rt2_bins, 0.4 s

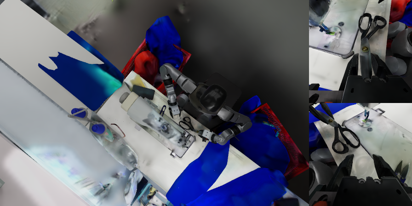R 156 -78 51, 44 64 -63, 79 -60 -6, 46. L 145 125 44, 17 -68 -71, -97 -26 1, 27. Camera 373 -112 1451, -14 -11 -98, -62 79 0

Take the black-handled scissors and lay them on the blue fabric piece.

0 122 100 126 123 130 88 113 131 159 131 135 126 158 255
